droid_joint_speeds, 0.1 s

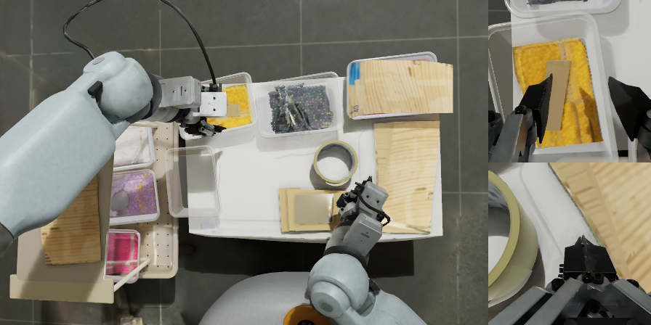R joints -58 75 -14 103 60 -15 81, 415 -136 8, 56 -30 -77, -47 -88 0, 0. L joints -39 -61 112 -66 -62 4 45, 548 169 81, -2 -33 -94, -100 1 2, 48. Camera 440 4 910, 1 15 -99, -1 -99 -15

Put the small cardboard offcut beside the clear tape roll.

[-0.01, 0.00, 0.02, 0.00, 0.00, 0.00, -0.01, 1.00, 0.10, -0.06, 0.00, 0.30, 0.07, -0.25, 0.17, 0.53]
